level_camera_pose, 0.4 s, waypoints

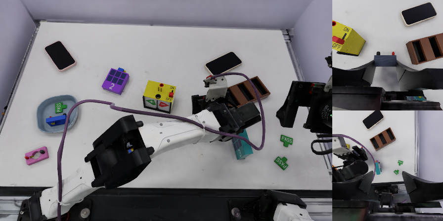R 340 450 217, 5 73 69, 100 0 -7, 95. L 152 643 325, -12 56 82, 99 -3 16, 62. Camera 698, 3 90 44, 100 -3 0
R585612304505573569600500493095 L538661331488556582599497516062

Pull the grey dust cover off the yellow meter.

R585612305506572570600500492095 L537663333484551585598501518020
